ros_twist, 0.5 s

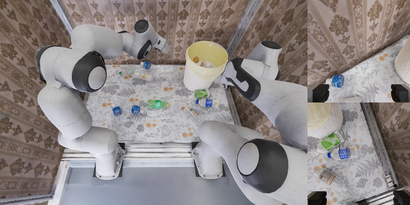R 272 -431 309, -2 -1 -100, -34 -94 2, 78. L 601 2 333, 51 -24 -83, -52 -85 -7, 76. Camera -169 6 952, 49 2 -87, 0 -100 -3

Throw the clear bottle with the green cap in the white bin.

right_twist: {linear: {x: 0.000, y: 0.000, z: 0.000}, angular: {x: 0.00, y: 0.00, z: 0.00}}
right_gripper: {position: 0.078}
left_twist: {linear: {x: 0.062, y: 0.240, z: -0.133}, angular: {x: 0.33, y: 0.51, z: -0.27}}
left_gripper: {position: 0.078}
